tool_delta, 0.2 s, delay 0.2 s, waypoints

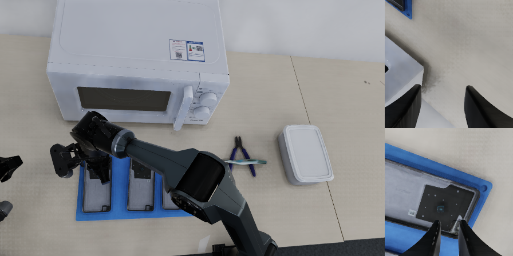R -91 810 273, -1 100 4, -40 -5 92, 16. L -282 763 232, 35 69 64, -79 58 -20, 41. Camera 867, 19 88 43, 98 -21 0

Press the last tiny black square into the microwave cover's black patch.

R502501492499501500499 L500499500500500500501
